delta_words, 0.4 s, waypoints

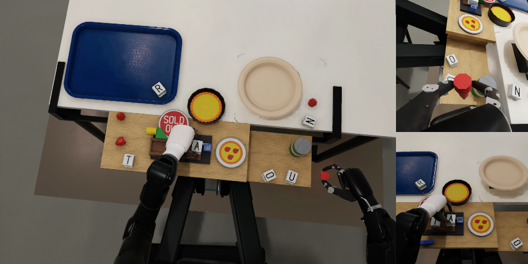R 394 1114 108, -69 68 24, 8 -27 96, 25, tips 0 101 182, 1 141 180, -8 100 123, -30 101 120, -51 110 120. L -11 1177 215, 49 87 -7, 14 0 99, 47, tips 12 102 186, 12 162 185, 14 106 127, 37 110 123, 59 116 121. Camera 1233, 0 98 22, 100 0 0

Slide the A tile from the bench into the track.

R right 0 tipaway 0 close 16t500500500i500499500r500500500 L right 3 down 10 near 1 tipaway 0 open 6t500500500i500499500
